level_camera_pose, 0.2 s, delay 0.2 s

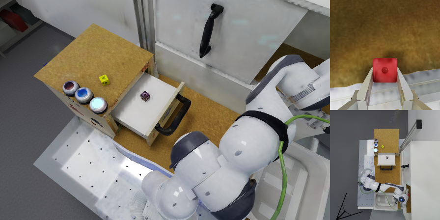R 573 647 407, 31 89 33, 75 -1 -66, 35. Camera 926, 1 90 44, 100 -1 0
R643662352531589533575499434035

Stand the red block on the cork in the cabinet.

R647664360528590534577500436000
